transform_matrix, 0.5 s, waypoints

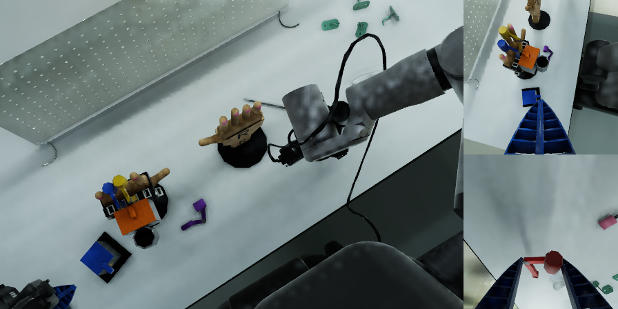R 279 -317 68, -2 -35 -94, 100 0 -2, 53. L 261 274 321, 14 -55 -82, -97 -26 0, 0. Camera 189 9 1055, 17 -10 -98, -53 -85 0
right matrix: -0.003 1.000 -0.016 0.279 0.938 -0.003 -0.348 -0.317 -0.348 -0.016 -0.937 0.068; gripper: 0.053
left matrix: 0.214 -0.966 0.144 0.261 -0.792 -0.258 -0.553 0.274 0.572 0.004 -0.820 0.321; gripper: 0.000

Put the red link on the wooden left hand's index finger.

right matrix: -0.006 0.999 -0.032 0.300 0.968 0.014 0.252 -0.152 0.253 -0.029 -0.967 0.165; gripper: 0.049
left matrix: 0.213 -0.966 0.146 0.261 -0.792 -0.258 -0.553 0.274 0.572 0.002 -0.820 0.321
